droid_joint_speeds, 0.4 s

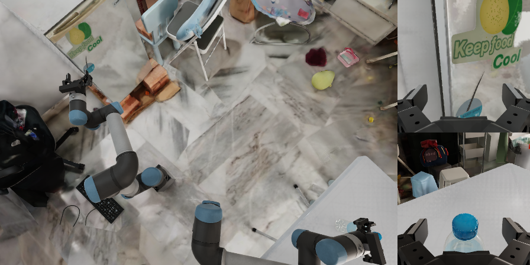R joints -232 -95 81 -141 -79 -5, 519 -618 969, 70 -58 -42, -64 -77 0, 85. L joints -107 -89 106 -189 -103 1, 117 876 847, 51 85 -13, 86 -51 1, 85. Camera 162 -10 1843, 18 18 -97, 71 -70 0

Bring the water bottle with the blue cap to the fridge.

[0.00, 0.00, 0.00, 0.00, 0.00, 0.00, 0.47, 0.04, 0.04, -0.02, 0.01, -0.09, 0.02, 0.00]
